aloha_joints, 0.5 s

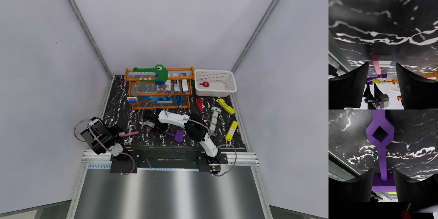R joints 63 127 101 -68 1 -11, 178 26 47, -2 -6 -100, 96 -28 0, 44. L joints 44 86 36 -48 13 -60, 158 367 16, 7 -25 -97, 96 27 1, 60. Camera -152 17 975, 49 2 -87, 3 -100 -1
[0.776, 1.495, 0.631, -0.840, 0.225, -1.039, 0.71, 1.097, 2.218, 1.768, -1.183, 0.018, -0.186, 0.52]

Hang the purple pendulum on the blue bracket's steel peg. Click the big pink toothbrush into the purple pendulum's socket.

[0.776, 1.495, 0.631, -0.840, 0.225, -1.039, 0.72, 1.103, 2.240, 1.706, -1.102, 0.020, -0.182, 0.51]
